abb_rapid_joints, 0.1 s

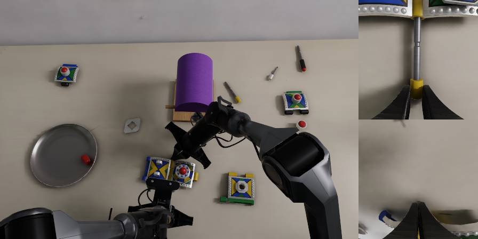R joints 26 129 -79 48 48 39, 291 35 17, -20 53 -82, -66 -69 -28, 0. L joints -72 100 -38 24 30 -83, 130 67 19, 24 -1 -97, -16 -99 -3, 12. Camera 10 -1 872, 43 3 -90, 1 -100 -3
T_ROB_R: MoveAbsJ [26.3,129.2,-78.9,47.5,48.3,38.7], vmax, fine, tool0;
T_ROB_R: g_MoveTo 0.0;
T_ROB_L: MoveAbsJ [-72.1,100.4,-38.2,24.2,29.6,-83.2], vmax, fine, tool0;
T_ROB_L: g_MoveTo 12.4;

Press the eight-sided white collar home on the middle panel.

T_ROB_L: MoveAbsJ [-71.4,100.5,-38.3,23.6,29.5,-82.6], vmax, fine, tool0;
T_ROB_L: g_MoveTo 0.0;
